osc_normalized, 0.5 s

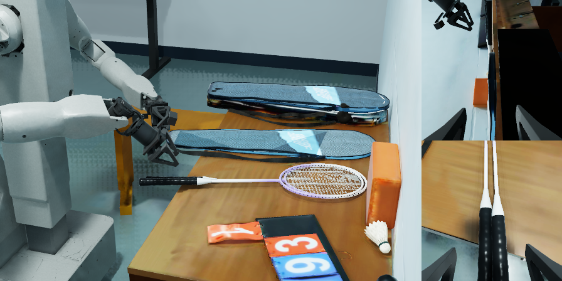R 638 -252 94, 69 23 -68, 31 -95 0, 69. L 459 140 8, 52 -85 -1, -1 1 -100, 50. Camera 1167 -1696 881, -25 87 -43, 96 28 0

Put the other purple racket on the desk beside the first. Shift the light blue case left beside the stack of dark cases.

done
